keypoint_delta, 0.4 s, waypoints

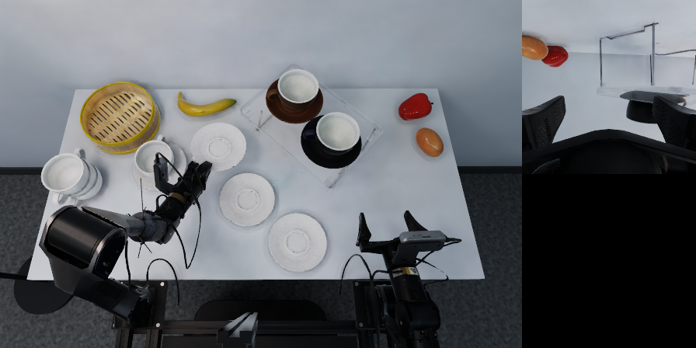R 290 737 186, -2 31 95, -100 4 -4, 99. L -147 794 340, 38 39 84, -16 92 -35, 3. Camera 881, 0 93 37, 100 0 0

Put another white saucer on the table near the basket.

R500500500505499500496500500 L496523507492510498491519497
